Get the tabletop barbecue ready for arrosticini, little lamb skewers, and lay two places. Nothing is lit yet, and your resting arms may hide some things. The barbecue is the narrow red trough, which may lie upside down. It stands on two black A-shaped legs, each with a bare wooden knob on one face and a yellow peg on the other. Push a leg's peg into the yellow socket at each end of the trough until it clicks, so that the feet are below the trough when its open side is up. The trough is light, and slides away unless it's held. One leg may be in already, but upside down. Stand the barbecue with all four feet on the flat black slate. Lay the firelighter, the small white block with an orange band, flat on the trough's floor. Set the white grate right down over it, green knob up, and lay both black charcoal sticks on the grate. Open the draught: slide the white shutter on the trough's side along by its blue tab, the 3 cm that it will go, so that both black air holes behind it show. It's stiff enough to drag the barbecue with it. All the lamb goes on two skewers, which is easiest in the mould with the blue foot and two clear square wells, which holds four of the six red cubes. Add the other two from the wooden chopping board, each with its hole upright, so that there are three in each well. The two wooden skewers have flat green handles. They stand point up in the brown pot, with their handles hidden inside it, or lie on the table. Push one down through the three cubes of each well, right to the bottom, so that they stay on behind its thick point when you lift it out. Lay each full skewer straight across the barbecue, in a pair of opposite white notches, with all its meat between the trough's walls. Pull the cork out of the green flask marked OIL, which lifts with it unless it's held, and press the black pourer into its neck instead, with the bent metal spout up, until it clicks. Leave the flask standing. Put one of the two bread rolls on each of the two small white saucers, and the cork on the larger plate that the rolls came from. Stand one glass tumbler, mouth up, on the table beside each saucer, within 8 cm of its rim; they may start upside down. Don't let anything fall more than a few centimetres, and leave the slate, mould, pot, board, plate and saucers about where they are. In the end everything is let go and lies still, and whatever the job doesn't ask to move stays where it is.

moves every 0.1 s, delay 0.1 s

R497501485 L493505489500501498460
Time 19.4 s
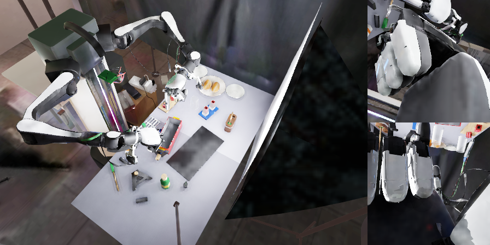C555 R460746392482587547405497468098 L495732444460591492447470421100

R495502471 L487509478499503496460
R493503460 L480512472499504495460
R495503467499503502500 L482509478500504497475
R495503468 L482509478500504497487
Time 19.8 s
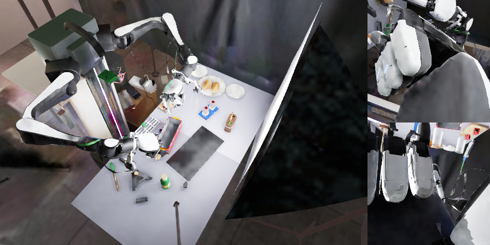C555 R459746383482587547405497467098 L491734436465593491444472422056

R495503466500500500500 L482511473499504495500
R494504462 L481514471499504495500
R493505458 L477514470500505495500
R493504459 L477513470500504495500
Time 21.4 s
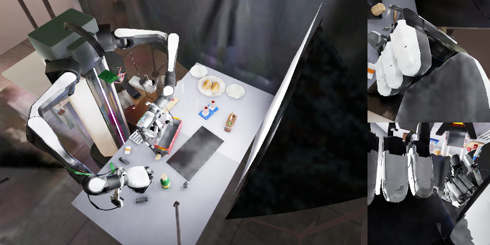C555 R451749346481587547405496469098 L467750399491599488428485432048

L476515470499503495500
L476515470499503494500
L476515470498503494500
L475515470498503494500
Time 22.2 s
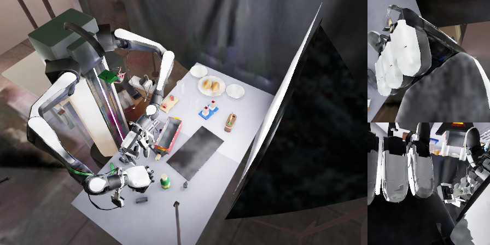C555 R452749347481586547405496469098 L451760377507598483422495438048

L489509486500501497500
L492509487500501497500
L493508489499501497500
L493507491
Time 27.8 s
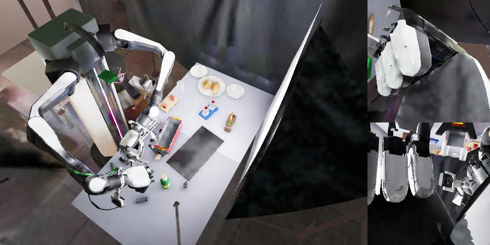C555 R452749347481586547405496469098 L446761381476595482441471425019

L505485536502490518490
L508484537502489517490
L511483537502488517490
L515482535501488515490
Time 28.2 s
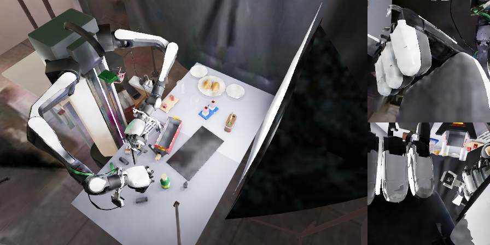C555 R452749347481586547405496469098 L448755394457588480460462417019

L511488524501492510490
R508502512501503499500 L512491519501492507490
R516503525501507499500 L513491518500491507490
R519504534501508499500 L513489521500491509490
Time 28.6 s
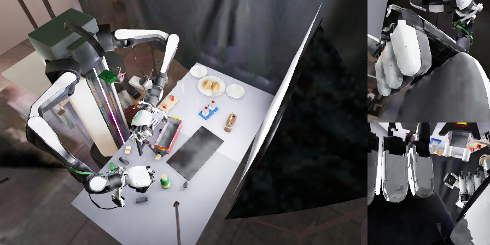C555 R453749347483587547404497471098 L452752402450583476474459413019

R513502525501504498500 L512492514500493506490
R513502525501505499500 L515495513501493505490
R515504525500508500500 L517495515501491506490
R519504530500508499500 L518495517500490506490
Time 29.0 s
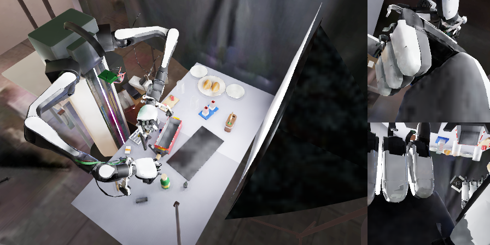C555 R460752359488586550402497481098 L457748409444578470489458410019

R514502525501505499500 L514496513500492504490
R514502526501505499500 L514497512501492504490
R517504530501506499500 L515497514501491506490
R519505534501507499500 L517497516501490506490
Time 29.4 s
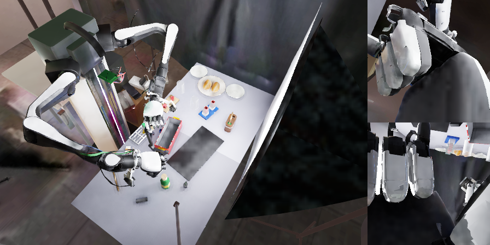C555 R465753367494586551400499491098 L463748414443574465502459409019

R515504530502504499500 L515498513500492504490
R515504531501504499500 L516498513500491504490
R516504532500507499500 L516499515501490504490
R518504535500509499500 L517498517501489505490
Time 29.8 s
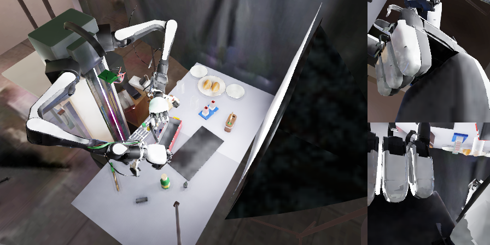C555 R472755378500585552400500500098 L469747419443571458516460410019

R513503531501504499500 L513498512501492504490
R512504531501504499500 L513498513501492504490
R513505533500507499500 L515499516501490505490
R514507537499508499500 L516499518501489505490
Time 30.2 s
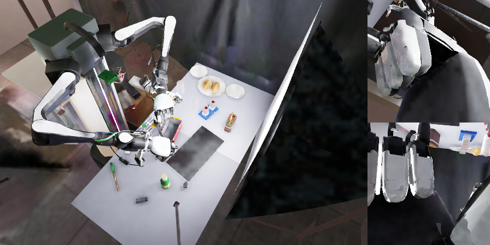C555 R477757388506585552401501510098 L474747424444568453529463412019

R510505532500504500500 L513499513501492503490
R505508533500504500500 L512499513501492503490
R503511534500507500500 L513499516502490504490
R502514538499508501500 L514499519502489505490
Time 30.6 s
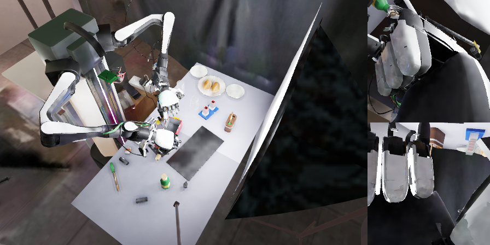C555 R481758399511585552402501518098 L479747429446566448540466415019

R500512531500505502500 L511498513501492503490
R500512533500504501500 L511499514501492502490
R499515534500507501500 L512500517501490504490
R497518537499508501500 L513500520502489505490
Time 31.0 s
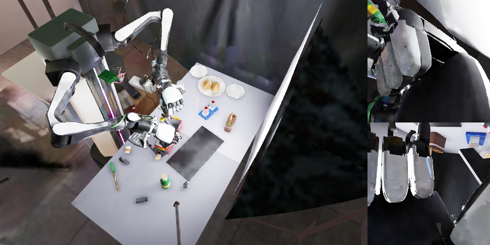C555 R481763410516586548405501530098 L484747435450564442554471421019

R498513532500504501500 L511499515502492503490
R499506520 L513500520502489503490
R500501508 L516502528503485505490
L512501521502489504490
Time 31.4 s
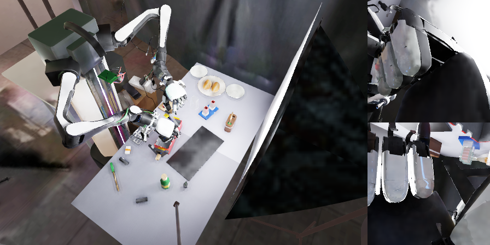C555 R480768420517586548406499534098 L488747442454563437566476428019

L513504523502489504490
L514507528503486506490
L510506522503489504490
L512509522503489504490
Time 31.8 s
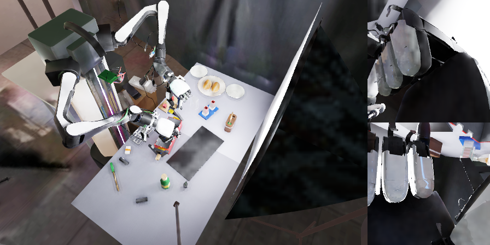C555 R480768420517586547406500535098 L493749451460563433577483438019

L512514525503487505490
L509513521503489504490
L508514517503490504490
L507515514503490504490
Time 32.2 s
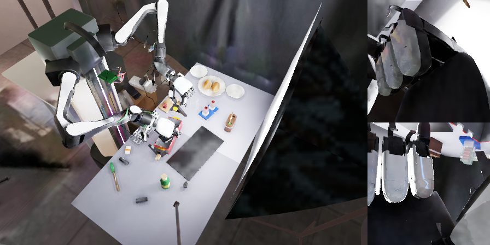C555 R480768420517586548406500535098 L497754460467564431587492451019

L506515512503490504490
L502511508502493503490
L501510503500496501490
L501511501
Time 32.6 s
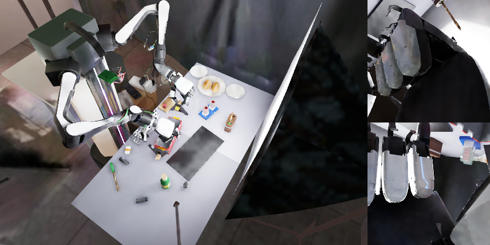C555 R480768420517586548406500535098 L498759464472564429592498462019

L500511501501499501490
L500509500
L500508500
L501508500
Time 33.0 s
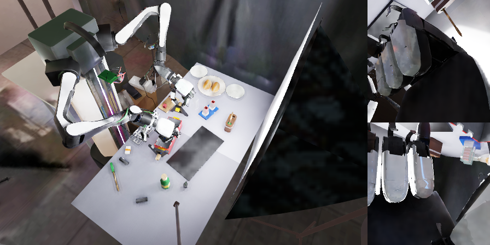C555 R480768420517586548406500535098 L499763465473564429593499464019

L500508501500499500490
L500506500
L500503500
hold
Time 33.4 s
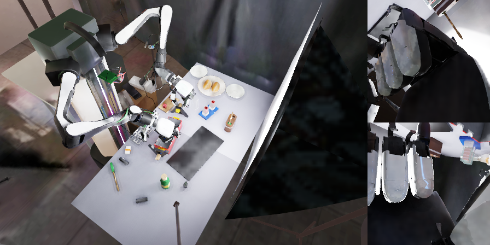C555 R480768420517586548406500535098 L499765465473564428593499464019

hold
hold
R502507502
R504513503
R503517504
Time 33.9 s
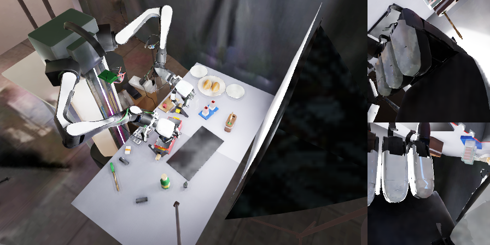C555 R481768419519586547407500536098 L499765465474564428593499464019

R502515507
R501513507500500502500
R501508505
R501506504
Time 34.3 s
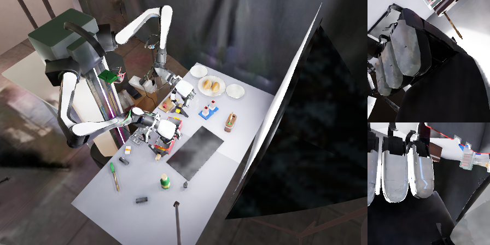C555 R482773421518586547407500536098 L499765465474564428593499464019

R501507504
R501509504
R501509504
R501507504
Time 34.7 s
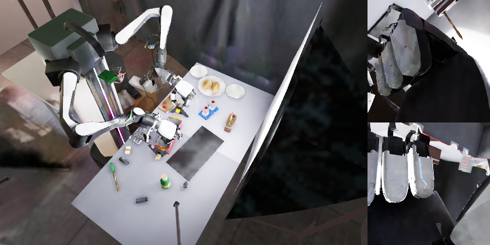C555 R482775422518586547407499536098 L499765465474564428593498464019

R500505503
R500502502
hold
hold
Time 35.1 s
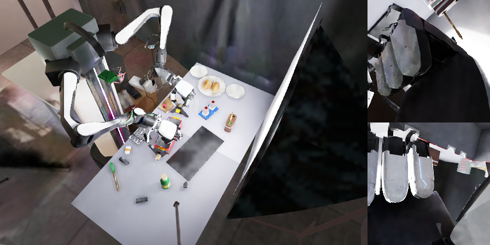C555 R483777422517586547407499536098 L499765465474564428593498464019

R500501501500500501460
R500501501500500501460
R500500500500500500460
R500500500500499500460
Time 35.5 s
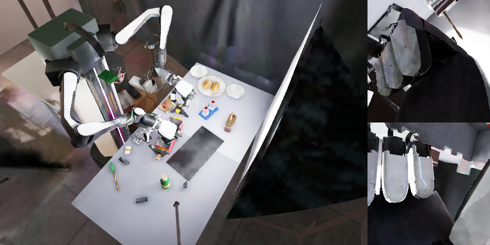C555 R482777423517586547407498536082 L499765465474564428593498464019

R500500500500499500460
R501500499500500500460
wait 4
R499497499503500499490
R498494498507500498490
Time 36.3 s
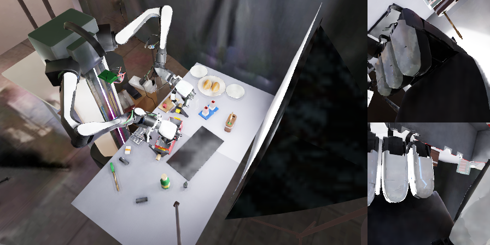C555 R483777423517586548407498536082 L499765465474564428593498464019

R497492496510500497490
R496491493509500497490
R496494494505500498490
R496495495504500498490 L500501497501499501490
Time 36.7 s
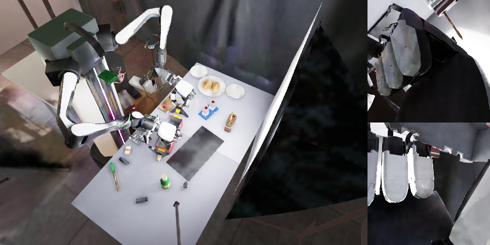C555 R483775422520580557407498536082 L499765465474564428593498464019

R497494496506500497490 L499501494501498501490
R497496496505500498490 L499501493
R497499497 L498501492500499501490
R498499499 L498502493501498501490
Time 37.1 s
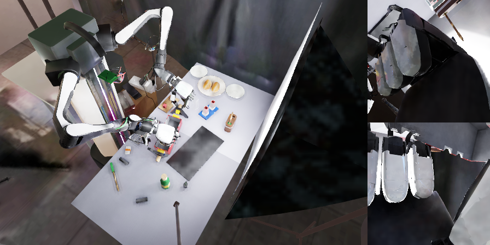C555 R482773421522575563406498535082 L499766464474565429594500466019

L498500494
L498500496
hold
hold
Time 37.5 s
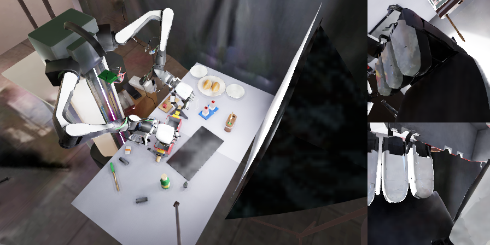C555 R481773421522575563406498535082 L498766462475565428595501468019

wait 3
L500502500500500499490
L500504500499500498490
L499503498
L498503496
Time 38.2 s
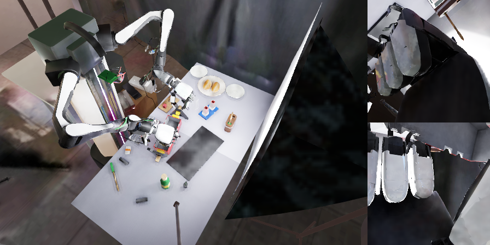C555 R481773421522575563406498535082 L498767462476565428595499468019

L498501495
L498501495
L498501496
L499501496
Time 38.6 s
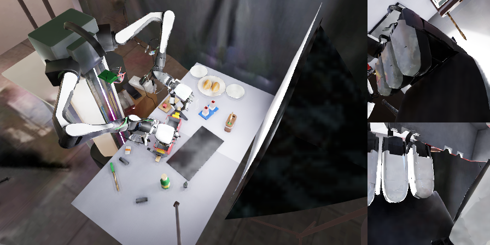C555 R481773421522575563406498535082 L498768460476565428595499468019

L499501496
L499501496
L498501495
L498501495
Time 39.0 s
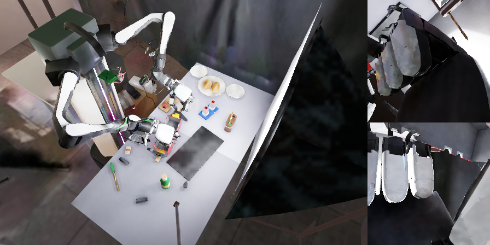C555 R481773421522575563406498535082 L497768460476565428595499468019

L498500496
L499499497
hold
hold
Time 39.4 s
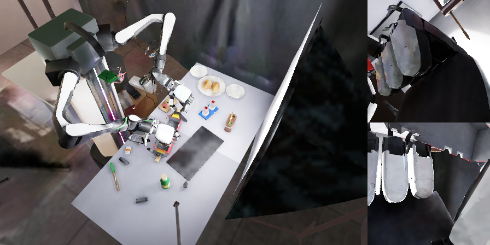C555 R481773420522575563406498535082 L497768459476566428595499468019

hold
L498500495
L497501492
L496502489
L495502489
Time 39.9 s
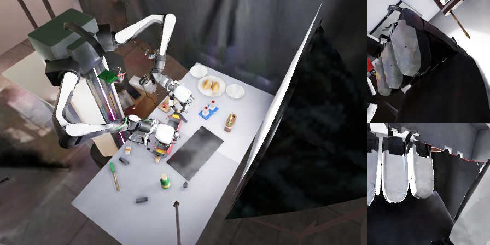C555 R481773420522575563407498536082 L497768458477566428595499468019

L496501492
L497501494
L498500495
L497500496
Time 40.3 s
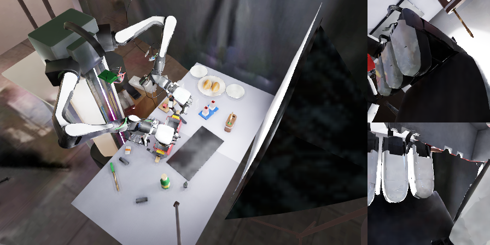C555 R481773419523575562407498536082 L496769455477566428595499468019

L498499497
L499499497
L499500498
L499499500
L498499503
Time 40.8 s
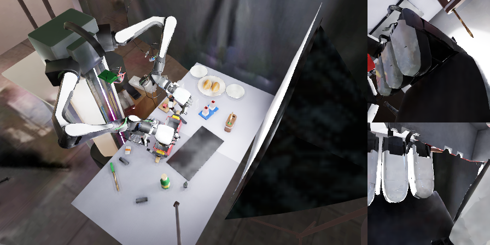C555 R481773419523575562407498536082 L496769455477566428595498469019

L500499504
L501499505
L501499504
L501500503
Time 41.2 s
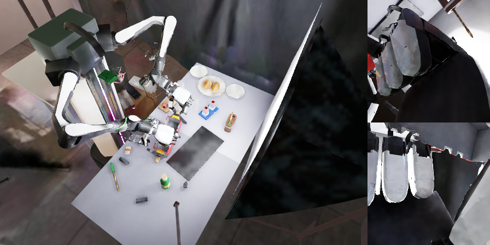C555 R481773420522575562407498536082 L496769455477565428595498468019

hold
hold
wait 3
L500500502
L500500503
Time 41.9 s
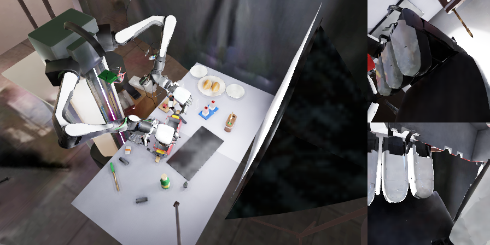C555 R481773420522575562407498536082 L496769456476565428595499468019

L501499503
L501499503
R500501498 L501500502
R500501498
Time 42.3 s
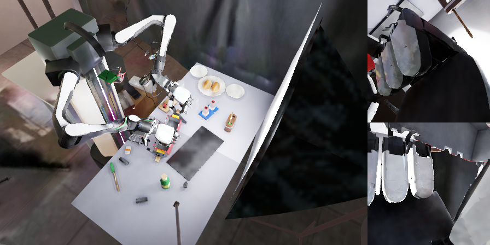C555 R481773420522575563406498535082 L496769456476565428595499468019

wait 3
R500502501498500500490 L501502500499500500490
R500504503495500500490 L502505500
R500503503496500500490 L500506499498500500490
R500501503 L499506499497500500490
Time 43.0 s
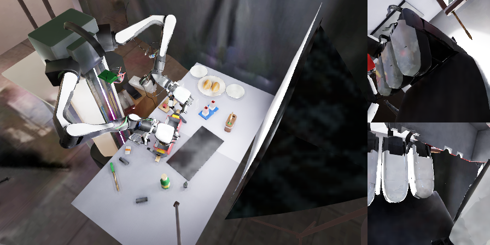C555 R481773421522576561406499535082 L496769457476565428595499468019

L499504498
L498503498
L498502498
L498501498
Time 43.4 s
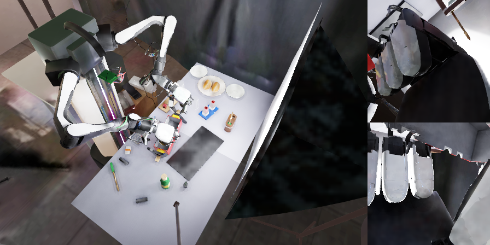C555 R481774421523577560407500536082 L496770457477563425595497469019

L499502499
L499502499
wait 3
R500500500500500501519 L499501500500500501540
R500500500500500501519 L499501500500500501540
R500500501501500500516 L499500500500500500540
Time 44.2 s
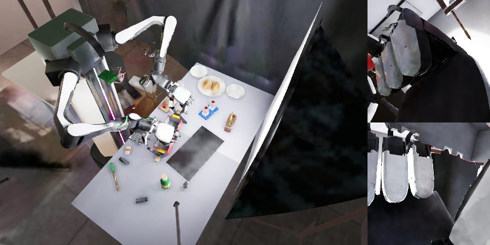C555 R481774421522577559407500536084 L496770456477562425595497468028

R500500501501500500510 L500499501500500500540
R500500500500500500507 L500499501500500500540
R500500499500500500506 L501499501500500500540
R500500500500500500505 L501499500500500500532
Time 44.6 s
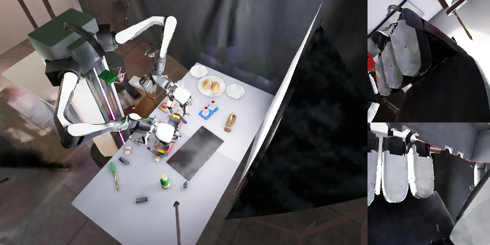C555 R482774421522577560407500536092 L496771456476562425595498468069

L500500500500500500521
L500500500500500500513
L500500500500500500509
L500500500500500500506
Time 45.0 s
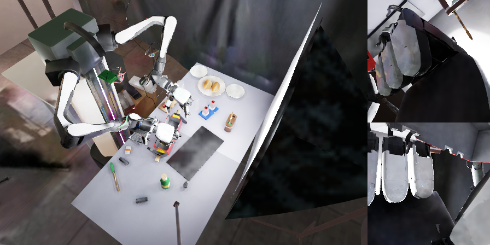C555 R482774421522577560407500536092 L496771456476562426595498468090

L500500500500500500505
L500500500500500500505
L500500500500500500505
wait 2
R499485496 L503491511
R499470492 L507482523
R499458488500499498500 L508476519503500498500
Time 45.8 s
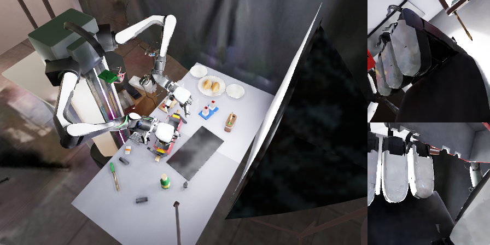C555 R480772421520577560406498535092 L496769458475561425594499467092

R499455483499498497500 L505476510505500496500
R497458481497495497500 L497480487504500497500
R498460481496493497500 L489488470504501498500
R498462481496492496500 L485491458503501499500
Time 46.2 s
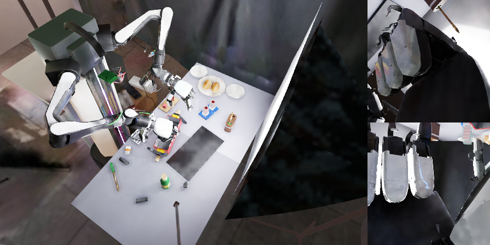C555 R480757417517580558404501528092 L499761461480570431595495468092

R500474487499496497500 L487496469
R500476488499496496500 L486498469501501501500
R500474487497492495500 L487500469506501500500
R500470486497491493500 L487498461506500499500
